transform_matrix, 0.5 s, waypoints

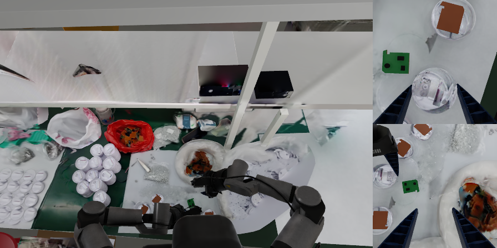R 353 -69 117, 7 46 -89, 99 8 11, 55. L 220 12 17, 13 -40 -91, -95 -30 0, 67. Camera 72 7 1299, 47 0 -88, -3 -100 -1
right matrix: -0.119 0.991 0.067 0.353 0.887 0.076 0.456 -0.069 0.446 0.113 -0.888 0.117; gripper: 0.055
left matrix: 0.273 -0.953 0.128 0.220 -0.864 -0.302 -0.402 0.012 0.422 -0.001 -0.907 0.017; gripper: 0.067

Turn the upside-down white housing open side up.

right gripper: 0.054
left matrix: 0.274 -0.953 0.128 0.220 -0.864 -0.302 -0.402 0.012 0.422 -0.001 -0.906 0.017; gripper: 0.080
